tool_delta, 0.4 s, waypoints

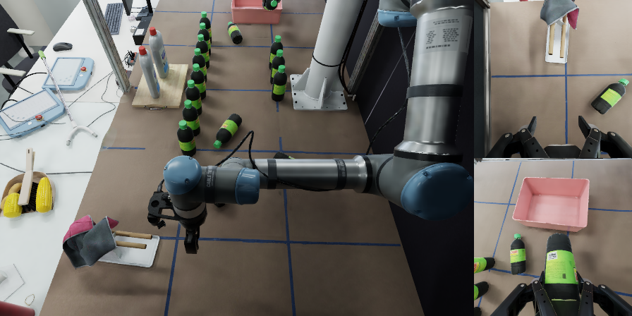R 186 783 1627, -8 97 22, 99 6 9, 66. L -118 779 294, -2 100 -2, 4 2 100, 88. Camera 993, 0 81 58, 100 0 0

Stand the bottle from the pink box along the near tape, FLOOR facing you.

R419521440508476501460
